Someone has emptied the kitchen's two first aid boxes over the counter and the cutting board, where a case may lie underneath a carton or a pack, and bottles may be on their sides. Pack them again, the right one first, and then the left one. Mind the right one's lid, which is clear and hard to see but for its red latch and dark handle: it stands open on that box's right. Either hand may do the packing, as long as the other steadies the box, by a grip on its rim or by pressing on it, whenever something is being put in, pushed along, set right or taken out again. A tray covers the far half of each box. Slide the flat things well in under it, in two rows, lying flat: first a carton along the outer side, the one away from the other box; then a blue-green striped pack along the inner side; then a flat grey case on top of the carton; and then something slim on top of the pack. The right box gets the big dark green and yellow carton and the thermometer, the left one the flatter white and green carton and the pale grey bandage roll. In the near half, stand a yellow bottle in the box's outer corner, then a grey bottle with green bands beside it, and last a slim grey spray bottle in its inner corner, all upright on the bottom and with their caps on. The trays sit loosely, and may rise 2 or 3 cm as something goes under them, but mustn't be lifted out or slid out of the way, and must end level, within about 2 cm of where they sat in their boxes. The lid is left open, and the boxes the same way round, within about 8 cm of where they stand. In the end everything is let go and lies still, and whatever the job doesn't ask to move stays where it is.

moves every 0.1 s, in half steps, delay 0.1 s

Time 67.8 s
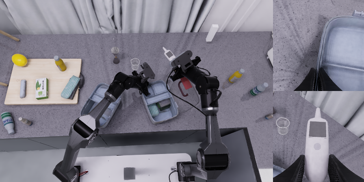C567 R548689367471563571577471557031 L524732361552580530550500413004

R487576405478522465490 L500504498
R493584400473530475490 L500504498
R499586396475538489490 L500504498
R503584392474542499490 L500504498
R504576388477542513490 L500504498
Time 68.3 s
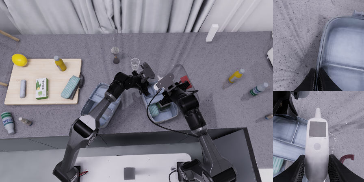C567 R542705341490582556579472554031 L524732361552580530550500413004

R506570386481538521490 L500504498
R505558394487528525490 L500504498
R505548404491520526490 L500504498
R503536432493512520490 L500504498
R502530454493506512490 L500504498
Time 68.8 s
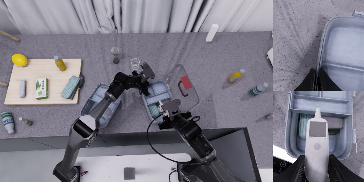C567 R542714313483587546592497539031 L524732361552580530550500413004

R503524488 L500504498
R502522510500502494490 L500504498
R501520522500502490490 L500504498
R503520526501502488490 L500504498
R503520528503502488490 L500504498
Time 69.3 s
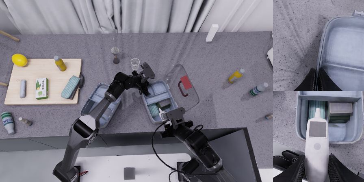C567 R542715306477587544592505539031 L524732361552580530550500413004

R503520528503502488490 L500504498
R503516524502502490490 L500504498
R499510522502502492490 L500504498
R497506516 L500504498
R498502508 L500504498
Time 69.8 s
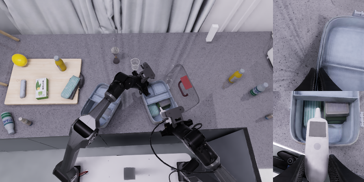C567 R543717308481587545593501537031 L524732361552580530550500413004

L500504498
L500504498
L500504498
R489518511494498500490 L500504498
R479536525490498500490 L500504498
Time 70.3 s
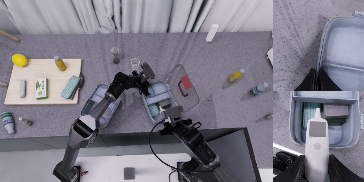C567 R543717309482587546593500537031 L524732361552580530550500413004

R472552537488498499490 L500504498
R468560542488496499490 L500504498
R470556547494496502490 L500504498
R471554551 L500504498
R475544555508496506490 L500504498
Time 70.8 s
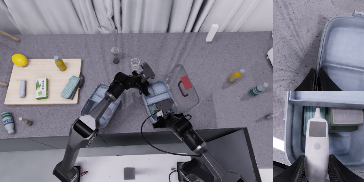C567 R537729318484591539593500538030 L524732361552580530550500413004

R477540559516496509490 L500504498
R477534561523492515490 L500504498
R477528563529492519490 L500504498
R479518553527496523490 L500504498
R480510543521500527490 L500504498
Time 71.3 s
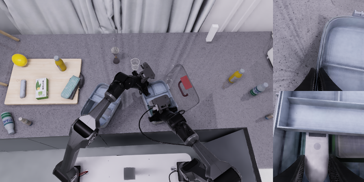C567 R533739330477585548591501542030 L524732361552580530550500413004

R482508531515506529490 L500504498
R485504525511512531490 L500504498
R489498515507510522490 L500504498
R494494510505506514490 L500504498
R498490504504504508490 L500504498
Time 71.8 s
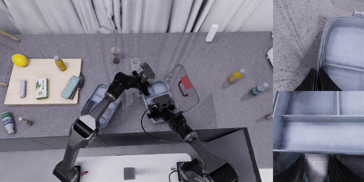C567 R530742335467577555591511539030 L524732361552580530550500413004

R498488502504504506490 L500504498
R500488502502504506490 L500504498
R498486502502504506490 L500504498
R500488500502502506490 L500504498
R500488500502502504490 L500504498
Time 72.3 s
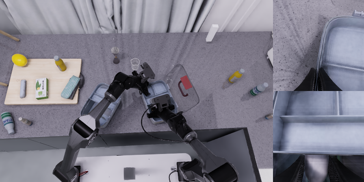C567 R530743336466576555591512539030 L524732361552580530550500413004

R500490500 L500504498
R500490500 L500504498
R500492500 L500504498
R500494500 L500504498
R500496500 L500504498
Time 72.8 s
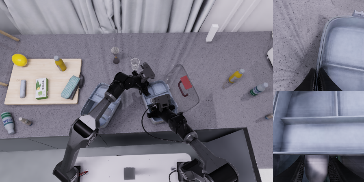C567 R530742336466576555592514538030 L524732361552580530550500413004

L500504498
L500504498
L500504498
L500504498
R500500500500500500514 L500504498
R500500500500500502506 L500504498
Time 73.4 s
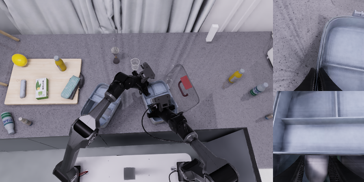C567 R530741336466576556592514538031 L524732361552580530550500413004

L500504498
L500504498
L500504498
L500504498
L500504498
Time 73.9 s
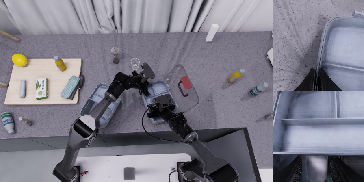C567 R530741336465575556591514538036 L524732361552580530549500413004

R502486490500500498500 L500504498
R507472480498498494500 L500504498
R509460476498498494500 L500504498
R509454478498498494500 L500504498
R509434484509494488500 L500504498
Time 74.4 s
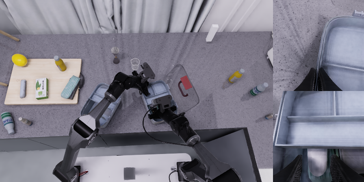C567 R531737333466576556591513538036 L524732361552580530549500413004

R511418489519488483500 L500504498
R522396501531488478519 L500504498
R531380514539488474519 L500504498
R553368531543496474510 L500504498
R566362543543504476500 L500504498
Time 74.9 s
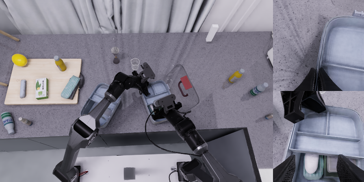C567 R534718332469568566589496546054 L524732361552580530549500413004

R586368552539516478500 L500504498
R597372557535524482500 L500504498
R613388562529534485500 L500504498
R623398564523540489500 L500504498
R637428567510546496500 L500504498
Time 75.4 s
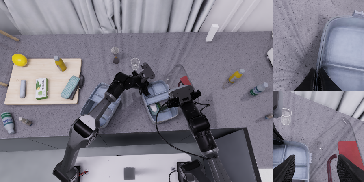C567 R552693342486552584593477530054 L524732361552580530549500413004

R645454571498552502500 L500504498
R651488569488554509500 L500504498
R651510567483554513500 L500504498
R651530563479552517500 L500504498
R651542560479550519500 L500504498
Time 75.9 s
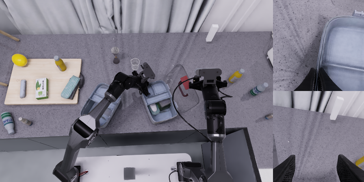C567 R582687356515555582598480495054 L524732361552580530549500413004

R650552553479546519500 L500504498
R646556549481542519500 L500504498
R644560545483538519500 L500504498
R640560543485536517500 L500504498
R638560539489532517500 L500504498
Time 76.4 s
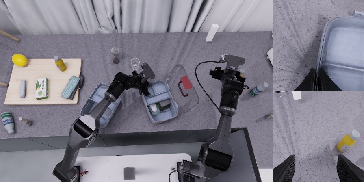C567 R612700367529570566594490468054 L524732361552580530549500413004

R636560537491530516500 L500504498
R623550530495526514500 L500504498
R609542525500522510500 L500504498
R583522518502516506500 L500504498
R564506511506514504500 L500504498
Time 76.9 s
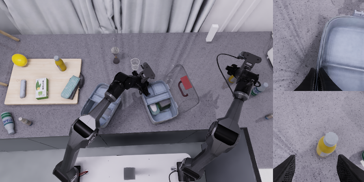C567 R639717375532578554588497452054 L524732361552580530549500413004

R534486504506508502500 L500504498
R512472497506504500500 L500504498
R502464494506502498500 L500504498
R498462492506502496500 L500504498
R498464492504502496500 L500504498
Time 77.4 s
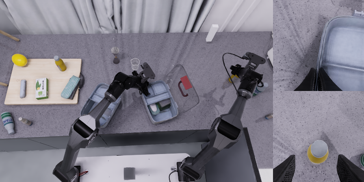C567 R645721377532578553586499449054 L524732361552580530549500413004

R498464492504502496500 L500504498
R498466492504502498500 L500504498
R498470494 L500504498
R500478496 L500504498
R500490496 L500504498
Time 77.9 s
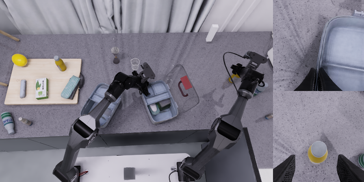C567 R644718377533577554586500448054 L524732361552580530549500413004

L500504498
L500504498
R502504500 L500504498
R502504500 L500504498
R500504500 L500504498
L500504498
L500504498
L500504498
L500504498
R511524513 L500504498
R521544525 L500504498
R526556533500502498500 L500504498
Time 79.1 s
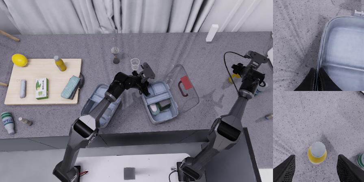C567 R645717377533577554585500448054 L524732361552580530549500413004

R530558538 L500504498
R523536529 L500504498
R513512519 L500504498
R507496512506500496500 L500504498
R504490508506500496500 L500504498
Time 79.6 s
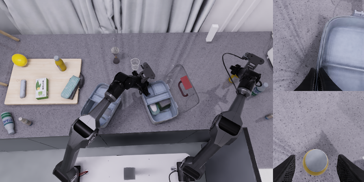C567 R648728381533579552585499447054 L524732361552580530549500413004

R504490508504500496500 L500504498
R502492506 L500504498
R502494504 L500504498
R502496504 L500504498
R500496504 L500504498
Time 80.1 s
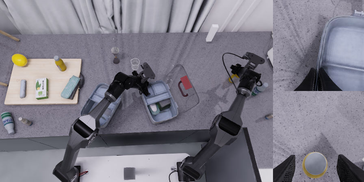C567 R649727381534577553585499447054 L524732361552580530549500413004

L500504498
L500504498
L500504498
L500504498
L500504498
L500504498
L500504498
R500502500500500500460 L500504498
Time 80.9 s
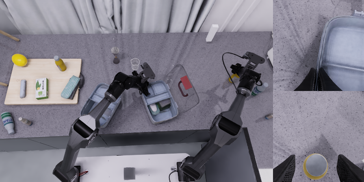C567 R649726382535577554585499447054 L524732361552580530549500413004

R500500500500500500460 L500504498
R500502500500500500460 L500504498
R500502500500500500477 L500504498
R500502500500500500477 L500506498
R500502500500500500477 L500504498
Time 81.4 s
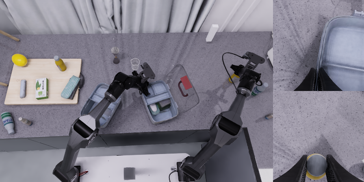C567 R649726382535577554585499447024 L524732361552580530549500413004

R496476498500498502490 L500504498
R490450496 L500504498
R463412484502490502490 L500504498
R435380473506484500490 L500504498
R406364463510476500490 L500504498
R390352459512472501490 L500504498
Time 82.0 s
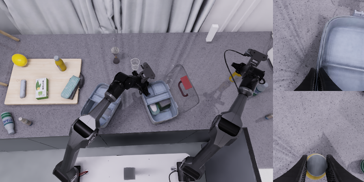C567 R644716380532578555587500450024 L524732361552580530549500413004

R380356454516472501490 L500504498
R376368452518472503490 L500504498
R370382452520474505490 L500504498
R368394449522476509490 L500504498
R366406449521480513490 L500504498
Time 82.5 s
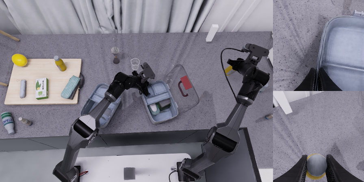C567 R622687371522569569594505465024 L524732361552580530549500413004

R364412449523482517490 L500504498
R362422447525484525490 L500504498
R361430445524486533490 L500504498
R357448441520488541490 L500504498
R353462441514490547490 L500504498
